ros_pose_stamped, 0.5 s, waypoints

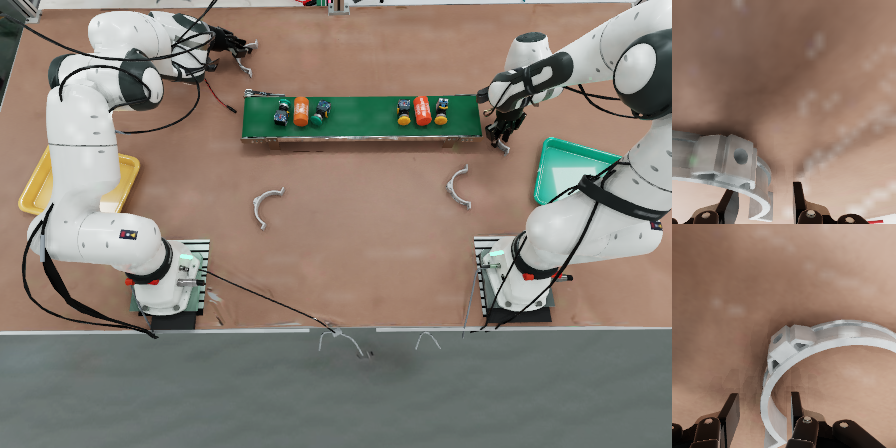R 395 -537 24, -31 -15 -94, 43 -90 0, 42. L 803 340 21, 41 -58 -70, 82 58 0, 42. Camera -178 14 1068, 27 0 -96, -1 -100 -1
right_pose: {position: {x: 0.3953, y: -0.5371, z: 0.0240}, orientation: {x: 0.960, y: 0.220, z: -0.171, w: 0.037}}
right_gripper: {position: 0.0416}
left_pose: {position: {x: 0.8033, y: 0.3402, z: 0.0209}, orientation: {x: 0.424, y: 0.818, z: -0.179, w: 0.345}}
left_gripper: {position: 0.0417}

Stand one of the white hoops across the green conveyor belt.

right_pose: {position: {x: 0.3984, y: -0.5363, z: 0.0205}, orientation: {x: 0.961, y: 0.215, z: -0.171, w: 0.039}}
right_gripper: {position: 0.0011}
left_pose: {position: {x: 0.8024, y: 0.3411, z: 0.0193}, orientation: {x: 0.427, y: 0.820, z: -0.176, w: 0.339}}
left_gripper: {position: 0.0010}
